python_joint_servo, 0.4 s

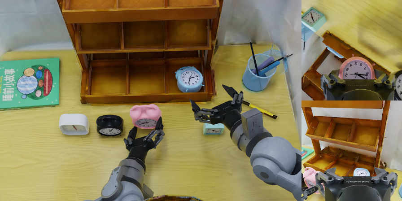R joints -37 23 -29 127 69 -15 30, 502 -139 229, 82 38 -43, 42 -91 1, 101. L joints 65 -59 26 -108 119 19 44, 478 21 81, 90 -24 -36, -2 81 -58, 91. Camera -1 20 1167, 45 0 -89, -1 -100 0
right.servo_j([-0.648, 0.395, -0.505, 2.217, 1.210, -0.262, 0.523])
right.gripper.move(0.101)
left.servo_j([1.134, -1.032, 0.450, -1.879, 2.070, 0.336, 0.761])
left.gripper.move(0.091)

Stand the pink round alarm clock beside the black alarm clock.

right.gripper.move(0.102)
left.servo_j([1.142, -1.030, 0.473, -1.828, 2.114, 0.355, 0.742])
left.gripper.move(0.049)
